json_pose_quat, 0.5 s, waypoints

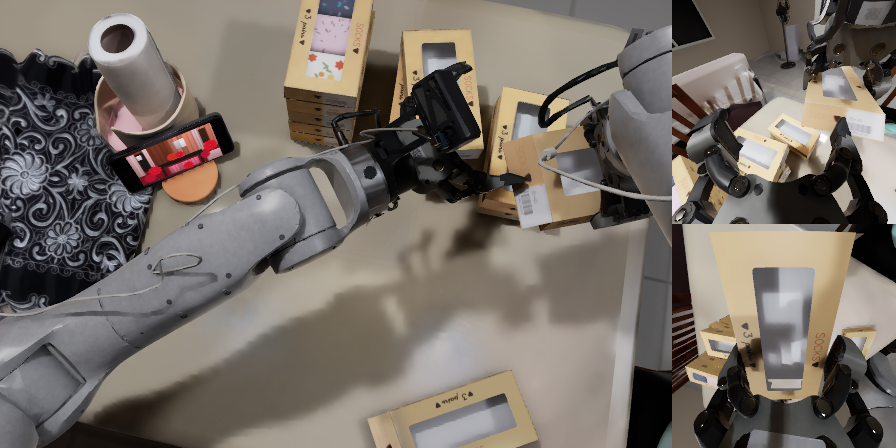R 505 -225 254, 17 -15 -97, -90 -42 -9, 109. L 524 -95 285, 64 -77 -7, -77 -62 -14, 120. Camera 227 14 884, 24 5 -97, 22 -98 0
{"right": {"position": [0.505, -0.225, 0.254], "rotation": [0.017, 0.835, -0.539, 0.112], "gripper": 0.109}, "left": {"position": [0.524, -0.095, 0.285], "rotation": [0.246, 0.639, -0.358, 0.635], "gripper": 0.120}}

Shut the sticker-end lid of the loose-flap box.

{"right": {"rotation": [0.018, 0.835, -0.538, 0.112], "gripper": 0.105}, "left": {"position": [0.529, -0.107, 0.278], "rotation": [0.248, 0.640, -0.358, 0.633]}}
